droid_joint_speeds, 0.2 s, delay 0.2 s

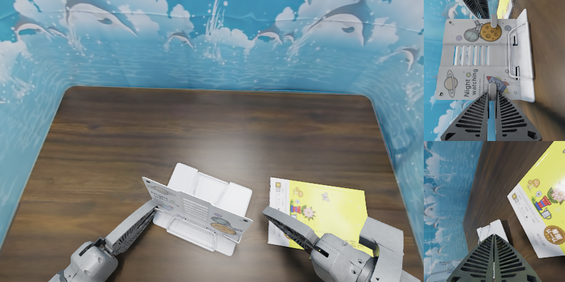R joints -113 -46 19 -117 128 -40 -19, 390 -180 84, 56 63 -54, -36 -41 -84, 0. L joints 107 51 22 -114 62 1 22, 391 84 74, 80 -57 -17, -17 5 -98, 15. Camera 334 -60 563, 43 2 -90, 4 -100 -1

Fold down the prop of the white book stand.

[0.51, -0.03, -0.37, 0.18, -0.01, -0.18, -0.09, 1.00, 0.00, 0.00, 0.00, 0.00, 0.00, 0.00, 0.00, 1.00]
